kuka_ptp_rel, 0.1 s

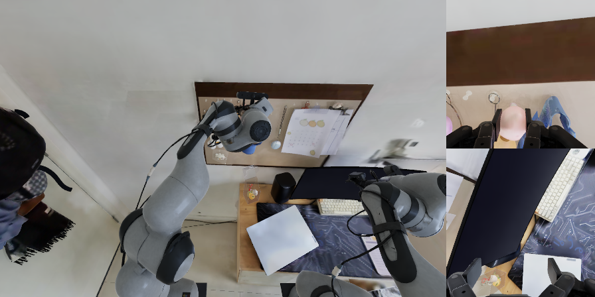R joints -17 -50 -15 -144 4 120 34, 356 -494 449, 49 1 -87, -79 -42 -45, 89. L joints -2 3 -32 -86 57 138 -56, 677 -18 680, 94 4 -35, 0 -100 -10, 35. Camera -63 75 1153, 70 1 -71, 0 -100 -2

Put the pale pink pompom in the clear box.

R: GRIP(89.6)
L: PTP_REL {A1 -0.01, A2 -0.23, A3 0.03, A4 -0.18, A5 -0.13, A6 -0.05, A7 0.02}
L: GRIP(0.0)
